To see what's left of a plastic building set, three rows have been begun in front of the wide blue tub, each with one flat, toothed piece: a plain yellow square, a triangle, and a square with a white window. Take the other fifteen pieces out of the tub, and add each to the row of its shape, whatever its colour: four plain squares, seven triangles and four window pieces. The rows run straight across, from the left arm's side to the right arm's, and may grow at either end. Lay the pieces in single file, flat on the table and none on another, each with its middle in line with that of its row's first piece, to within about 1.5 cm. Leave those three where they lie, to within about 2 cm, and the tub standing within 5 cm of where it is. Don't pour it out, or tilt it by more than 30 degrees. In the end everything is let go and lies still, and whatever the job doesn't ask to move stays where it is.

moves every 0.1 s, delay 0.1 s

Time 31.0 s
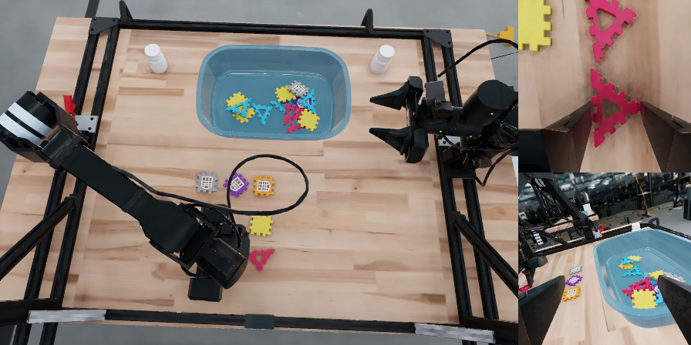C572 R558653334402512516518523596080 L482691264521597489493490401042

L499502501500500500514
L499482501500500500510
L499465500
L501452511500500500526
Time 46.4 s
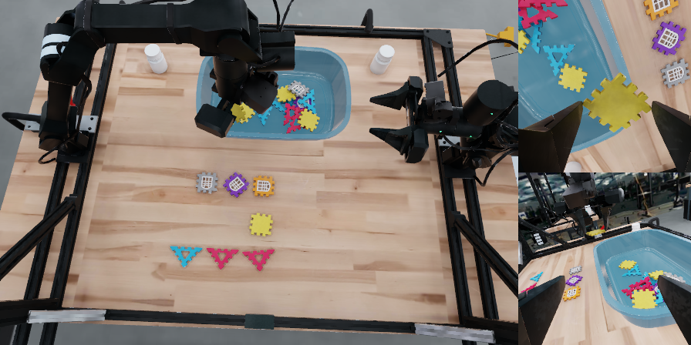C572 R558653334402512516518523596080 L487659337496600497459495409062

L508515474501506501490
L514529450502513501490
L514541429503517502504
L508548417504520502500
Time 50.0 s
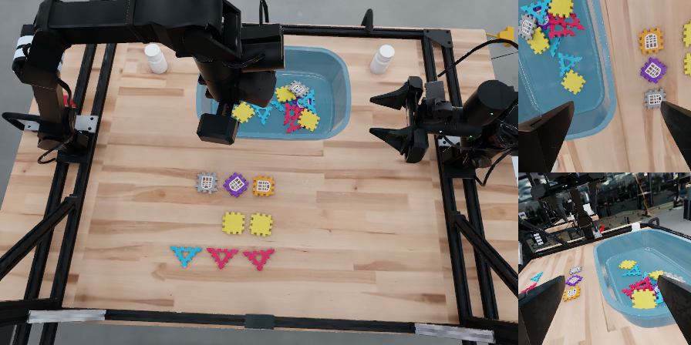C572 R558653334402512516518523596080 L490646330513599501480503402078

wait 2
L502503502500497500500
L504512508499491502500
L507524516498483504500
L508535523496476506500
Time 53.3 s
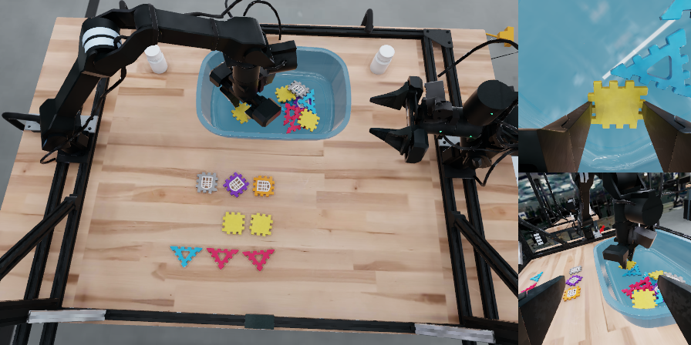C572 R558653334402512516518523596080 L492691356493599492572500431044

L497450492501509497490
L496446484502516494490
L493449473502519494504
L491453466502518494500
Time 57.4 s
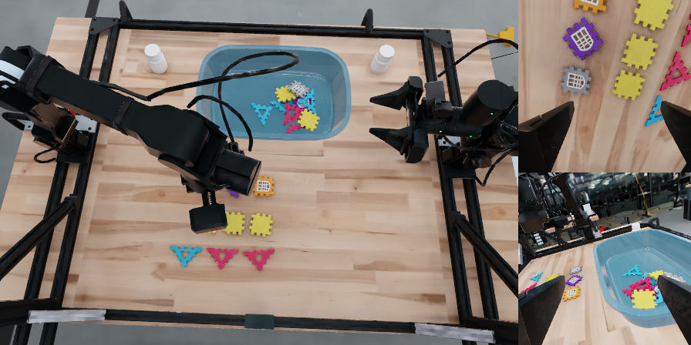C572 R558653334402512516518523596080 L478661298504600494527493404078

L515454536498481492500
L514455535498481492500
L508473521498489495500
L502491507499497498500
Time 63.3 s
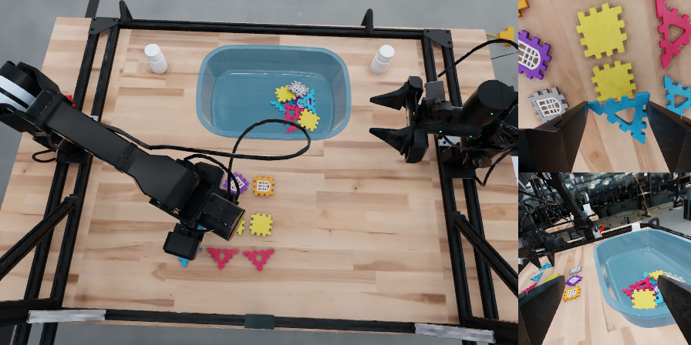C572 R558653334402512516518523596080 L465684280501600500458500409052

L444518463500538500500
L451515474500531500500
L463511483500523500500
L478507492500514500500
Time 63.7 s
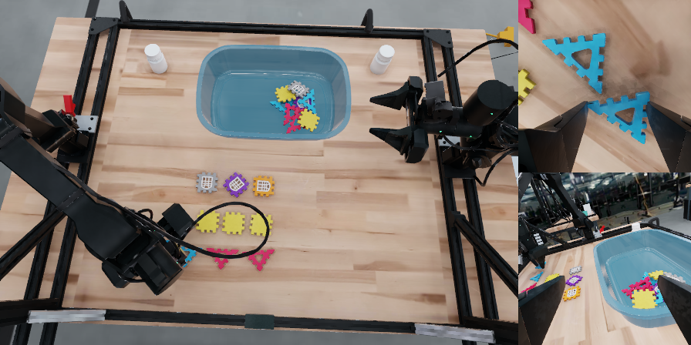C572 R558653334402512516518523596080 L445690268500600500422500437052

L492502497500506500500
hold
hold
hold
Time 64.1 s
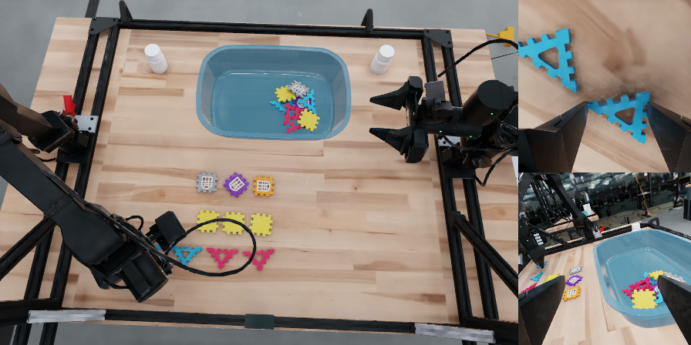C572 R558653334402512516518523596080 L443690267500600500419500442052

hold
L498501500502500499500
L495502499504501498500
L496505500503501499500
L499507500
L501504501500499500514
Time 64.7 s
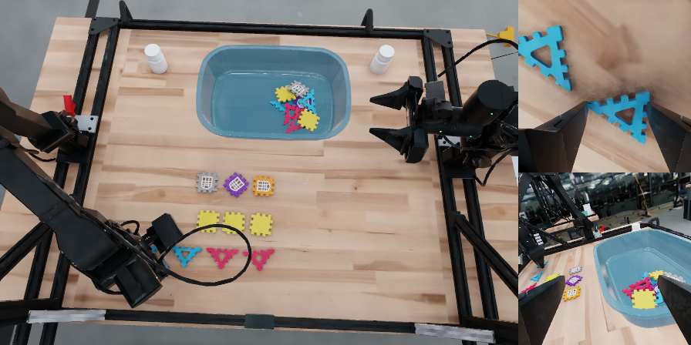C572 R558653334402512516518523596080 L442692267502600503418503442052

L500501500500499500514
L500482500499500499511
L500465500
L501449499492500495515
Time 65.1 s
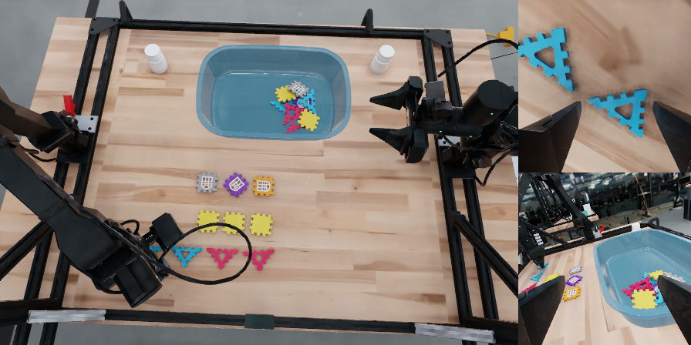C572 R558653334402512516518523596080 L442686267503600502419503442065

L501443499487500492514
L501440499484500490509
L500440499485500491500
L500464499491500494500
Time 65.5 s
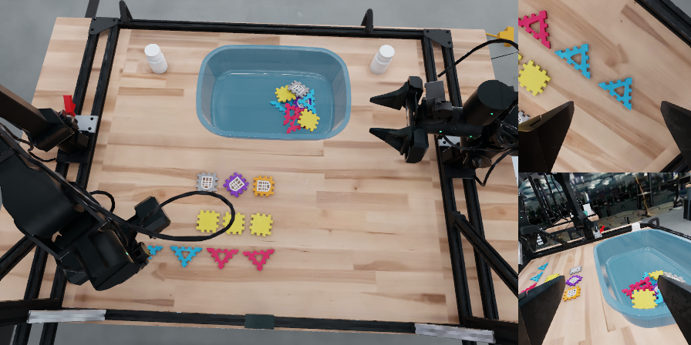C572 R558653334402512516518523596080 L442663267514597483419502441079

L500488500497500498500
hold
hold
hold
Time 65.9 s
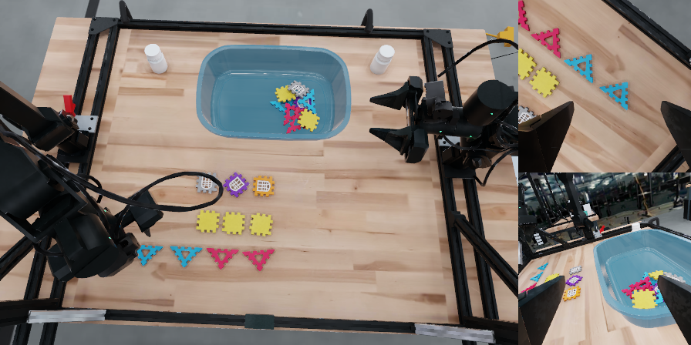C572 R558653334402512516518523596080 L442659267516597480419501441079

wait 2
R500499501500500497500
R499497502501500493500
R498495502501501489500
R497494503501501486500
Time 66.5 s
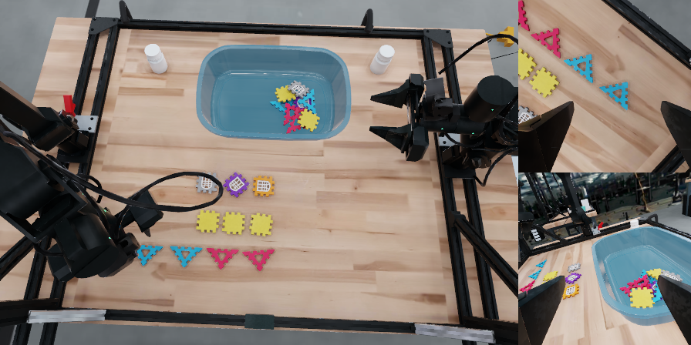C572 R557652334403519516520521596080 L442659267516597480419501441079

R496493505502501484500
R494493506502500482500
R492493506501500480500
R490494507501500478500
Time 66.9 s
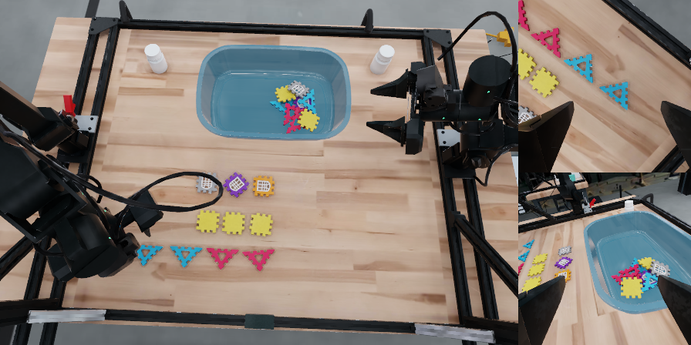C572 R555649337411542517525514596080 L442659267516597480419501441079

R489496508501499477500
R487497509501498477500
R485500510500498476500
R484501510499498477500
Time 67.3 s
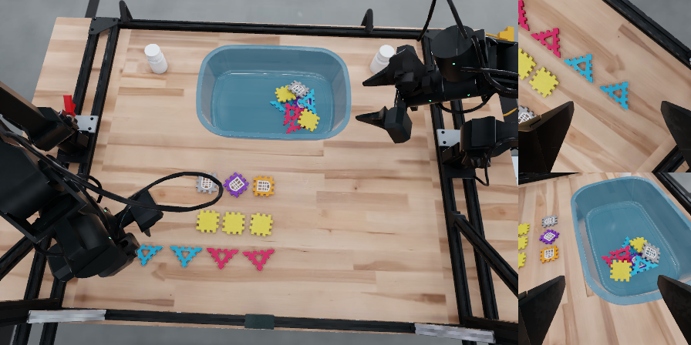C572 R550648340430570516526504596080 L442660267516597480419501441079

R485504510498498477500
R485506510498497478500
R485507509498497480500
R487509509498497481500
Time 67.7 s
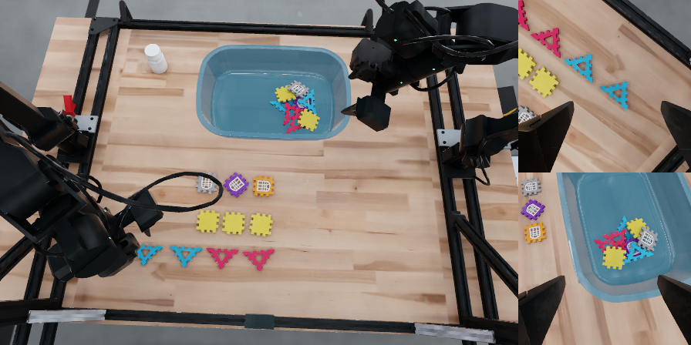C572 R544650344454588512523499597080 L442660267516597480419501441079

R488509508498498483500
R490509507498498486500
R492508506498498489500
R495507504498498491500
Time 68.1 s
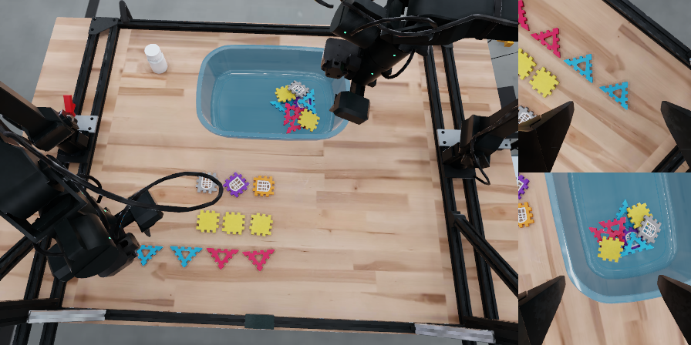C572 R540654347472596508520498598080 L442660267516597480419501441079

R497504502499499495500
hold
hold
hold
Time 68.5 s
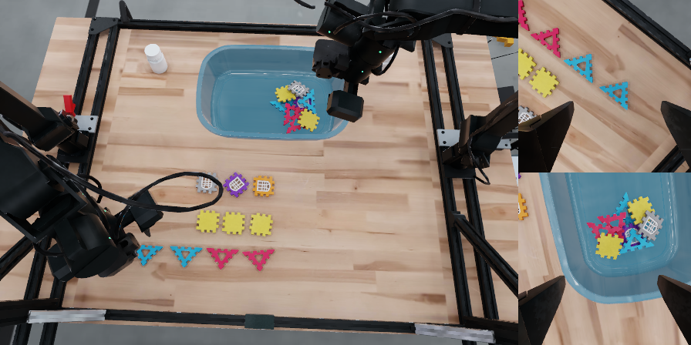C572 R540655347477597507519498598080 L442660267516597480419501441079

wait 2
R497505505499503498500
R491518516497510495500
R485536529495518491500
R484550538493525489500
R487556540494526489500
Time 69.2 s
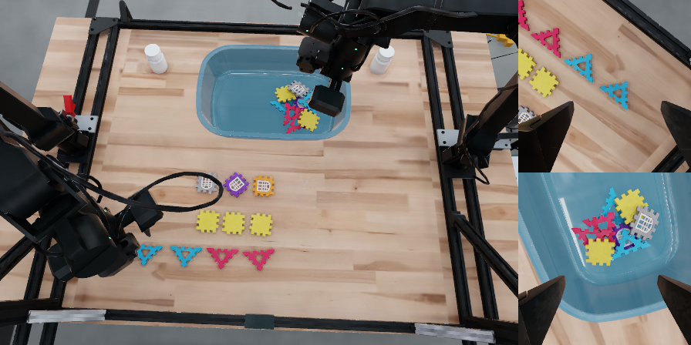C572 R535667357489599504539501592080 L442660267516597480419501441079

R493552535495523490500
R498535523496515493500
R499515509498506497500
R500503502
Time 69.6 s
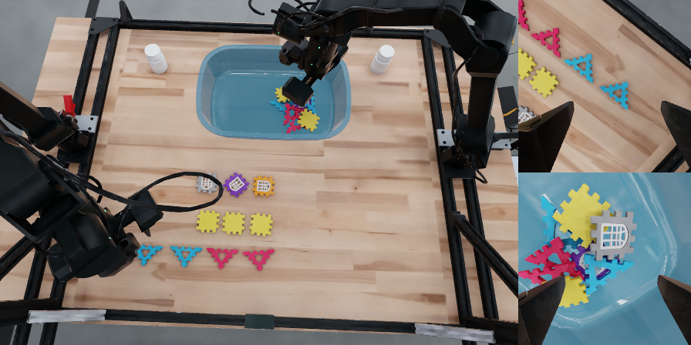C572 R533682367500600501560500580080 L442660267516597480419501441079

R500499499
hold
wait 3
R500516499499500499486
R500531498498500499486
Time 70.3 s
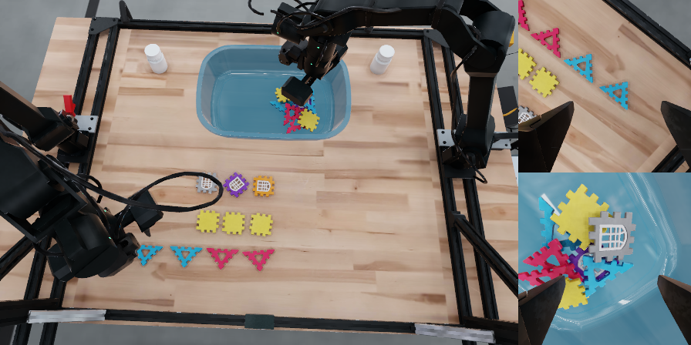C572 R533684367500600501560500580075 L442660267516597480419501441079

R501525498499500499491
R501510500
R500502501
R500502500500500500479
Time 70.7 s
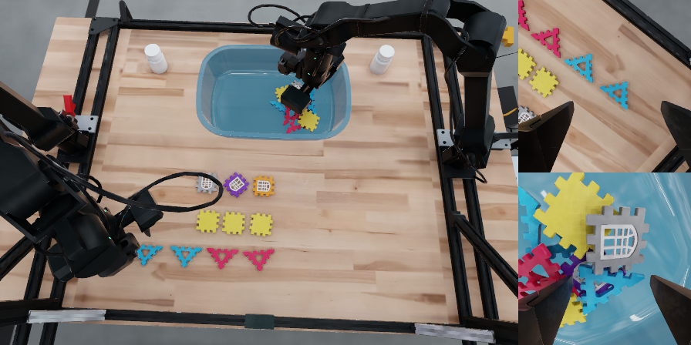C572 R534691366501600499560500580067 L442660267516597480419501441079

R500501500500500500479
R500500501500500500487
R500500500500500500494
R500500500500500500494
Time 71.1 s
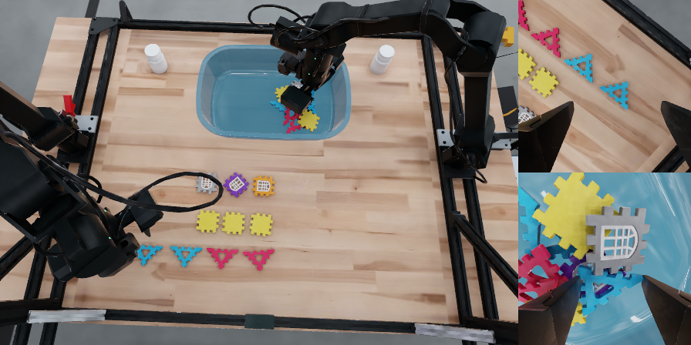C572 R533691366500600499560500580052 L442660267516597480419501441079

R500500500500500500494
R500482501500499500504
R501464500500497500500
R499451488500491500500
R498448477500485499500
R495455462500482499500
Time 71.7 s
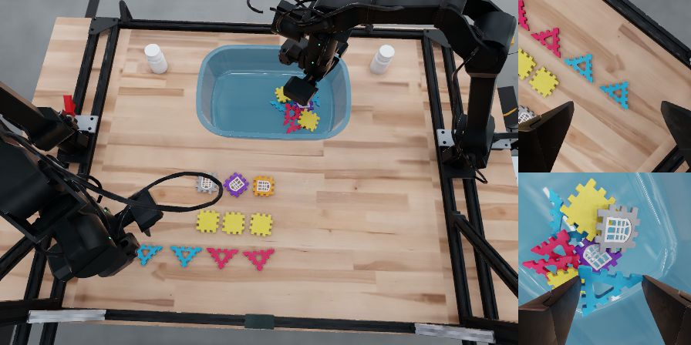C572 R533674362501600499550500587052 L442660267516597480419501441079

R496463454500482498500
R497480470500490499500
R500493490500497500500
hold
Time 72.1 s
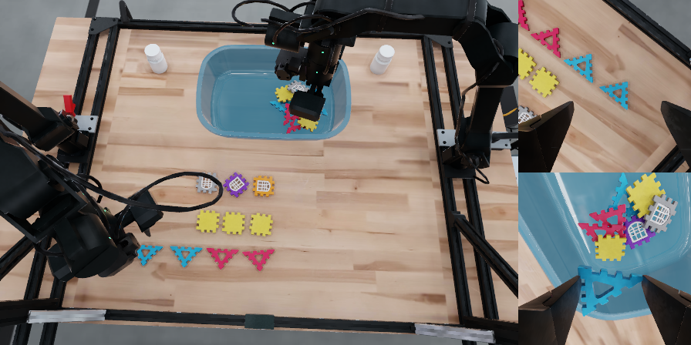C572 R532664351503600499536500593052 L442660267516597480419501441079

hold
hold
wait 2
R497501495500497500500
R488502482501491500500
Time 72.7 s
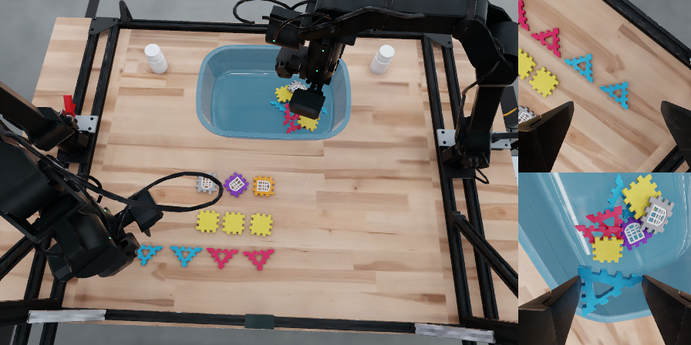C572 R532665350502600499535500594052 L442660267516597480419501441079

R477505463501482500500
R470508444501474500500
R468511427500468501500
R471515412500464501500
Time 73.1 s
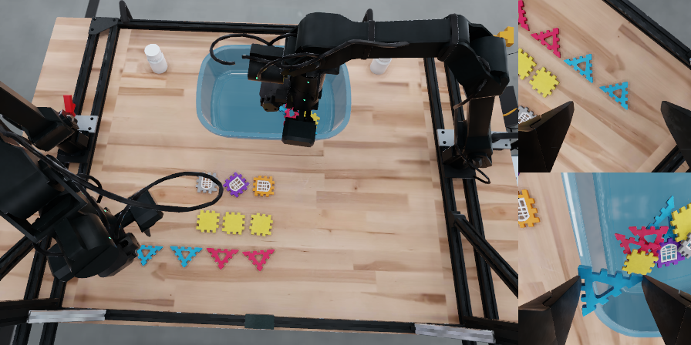C572 R521668330502600501503499600052 L442660267516597480419501441079

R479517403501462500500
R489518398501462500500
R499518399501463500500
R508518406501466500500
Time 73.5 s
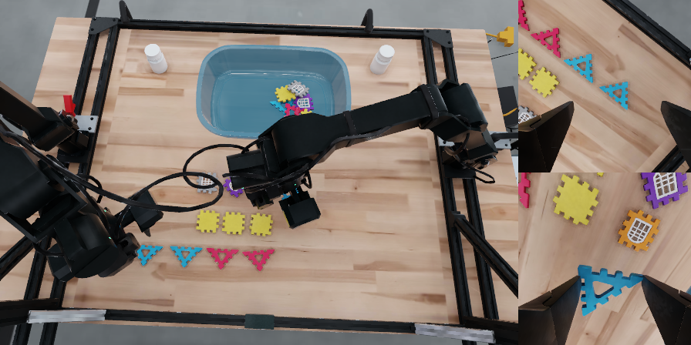C572 R516675290501600503452498587052 L442660267516597480419501441079

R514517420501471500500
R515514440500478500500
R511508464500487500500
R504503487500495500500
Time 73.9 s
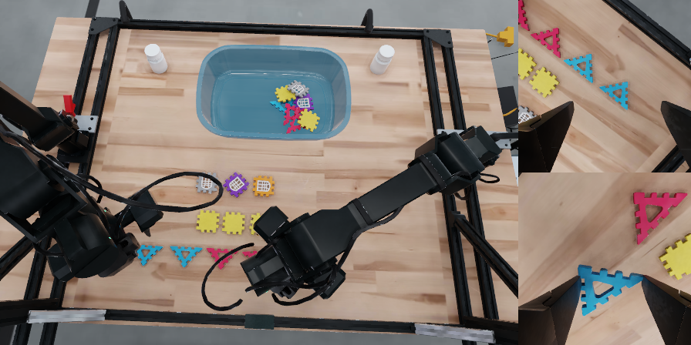C572 R522681264500600503426498567052 L442660267516597480419501441079

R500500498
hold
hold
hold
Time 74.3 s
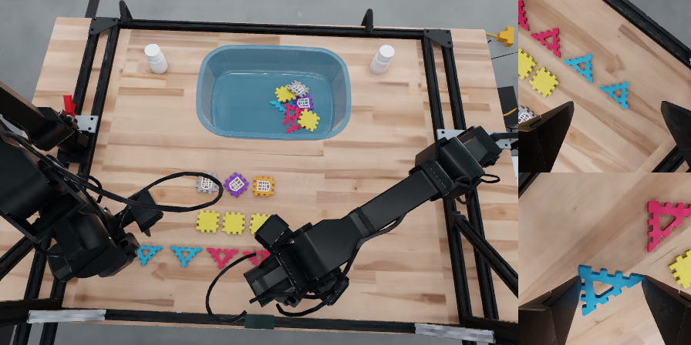C572 R522681264500600503425498567052 L442660267516597480419501441079

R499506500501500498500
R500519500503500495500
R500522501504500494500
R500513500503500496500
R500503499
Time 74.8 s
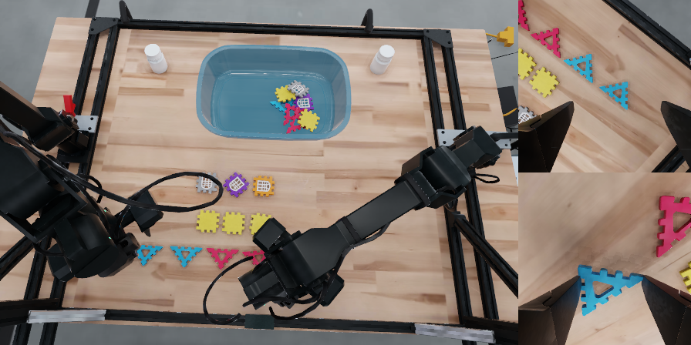C572 R522687264507600507425500567052 L442660267516597480419501441079

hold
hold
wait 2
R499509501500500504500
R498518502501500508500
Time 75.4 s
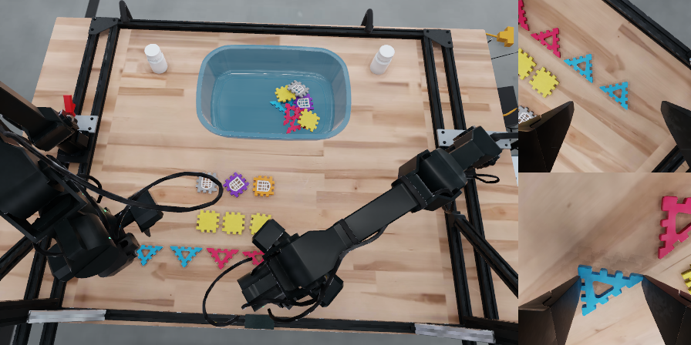C572 R522688264505600507425499566052 L442660267516597480419501441079

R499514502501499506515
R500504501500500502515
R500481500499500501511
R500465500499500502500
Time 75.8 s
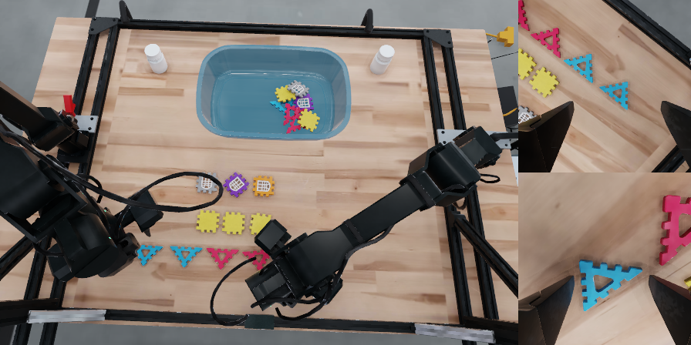C572 R521690265499600508425494566065 L442660267516597480419501441079

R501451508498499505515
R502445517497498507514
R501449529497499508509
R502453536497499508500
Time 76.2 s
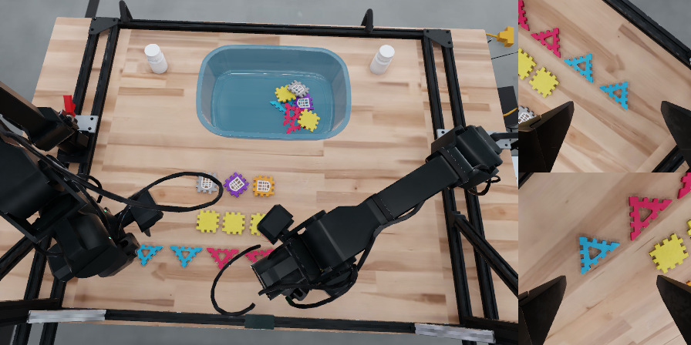C572 R522669271491600504425491566079 L442660267516597480419501441079

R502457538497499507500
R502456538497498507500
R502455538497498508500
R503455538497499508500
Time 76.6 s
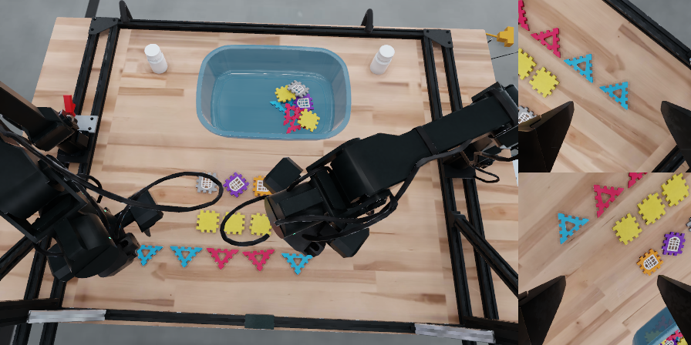C572 R522651286480598499425485565079 L442660267516597480419501441079

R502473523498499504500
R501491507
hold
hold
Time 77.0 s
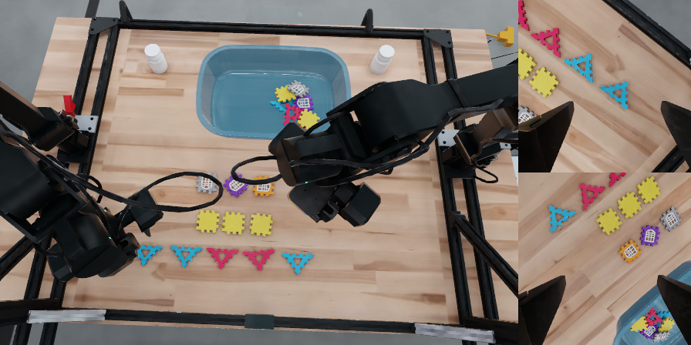C572 R522644292477597497425484564079 L442660267516597480419501441079

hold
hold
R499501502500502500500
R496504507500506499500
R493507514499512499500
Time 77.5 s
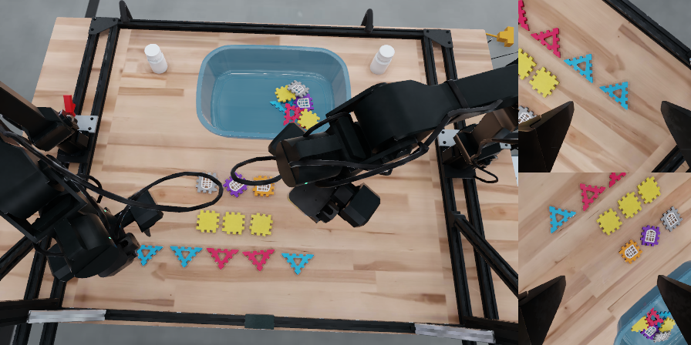C572 R522644293477597497427484566079 L442660267516597480419501441079

R490511520498518498500
R487514527497523497500
R486517533496528496500
R485520539496532496500
